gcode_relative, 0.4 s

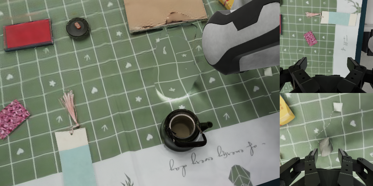R 419 -301 53, 0 0 -100, -98 19 0, 44. L 334 248 312, 0 -2 -100, -100 -3 0, 85. Camera 120 10 783, 35 -10 -93, -29 -96 0

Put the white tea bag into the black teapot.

T1 G91 G1 X0.3 Y0.1 Z-4.8 A-0.3 B0.1 C-0.1 S43.9
